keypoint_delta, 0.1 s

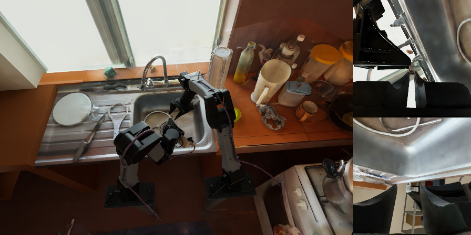R -34 859 532, -39 90 -20, 65 11 -76, 41. L -49 859 498, 23 33 92, -41 88 -21, 9. Camera 1085, -2 86 52, 100 2 0

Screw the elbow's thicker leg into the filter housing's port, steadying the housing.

R500500500503501496497500503 L500500500504492502496507498
